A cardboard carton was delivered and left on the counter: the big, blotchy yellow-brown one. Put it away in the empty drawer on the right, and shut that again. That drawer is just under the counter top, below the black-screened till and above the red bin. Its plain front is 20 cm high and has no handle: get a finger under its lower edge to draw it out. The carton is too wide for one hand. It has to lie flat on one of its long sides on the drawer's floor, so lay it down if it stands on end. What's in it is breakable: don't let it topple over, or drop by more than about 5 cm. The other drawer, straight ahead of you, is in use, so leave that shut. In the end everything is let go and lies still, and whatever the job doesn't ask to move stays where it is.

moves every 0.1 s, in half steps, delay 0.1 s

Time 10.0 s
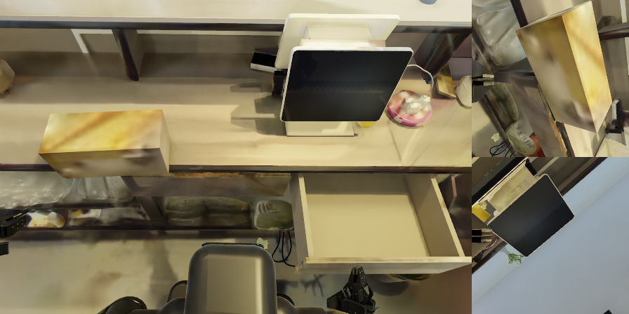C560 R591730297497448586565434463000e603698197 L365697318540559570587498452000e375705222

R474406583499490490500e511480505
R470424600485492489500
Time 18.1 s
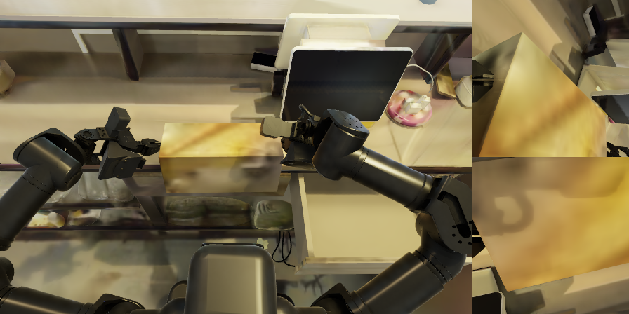C560 R542702379477588541518462591000e608651297 L448702376571557540549500413000e372671279

R602492434502498502500 L634492428502520498500
R602494434 L634492428502520498500
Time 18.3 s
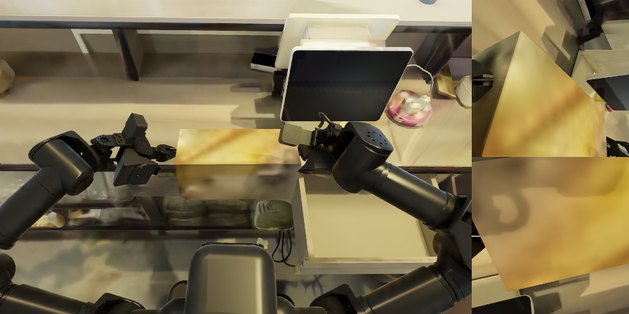C560 R554702372478588541518462591000e616655287 L460702370573557537546500411000e373669281

R602496435 L634494432502518498500
R602498439 L634494434502518498500
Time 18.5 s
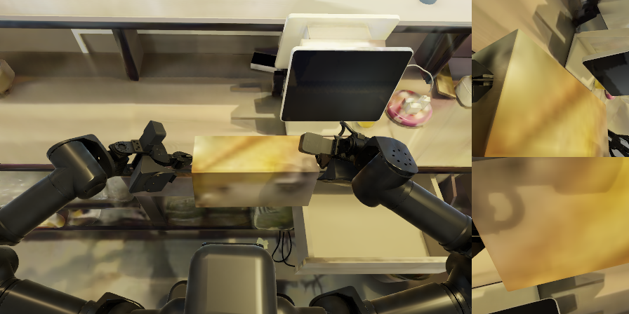C560 R569702365478588542518462591000e625664275 L475702363575557534541500409000e376667286

R603504445502498504500 L637496440502518496500
R605508449 L637496444502516496500
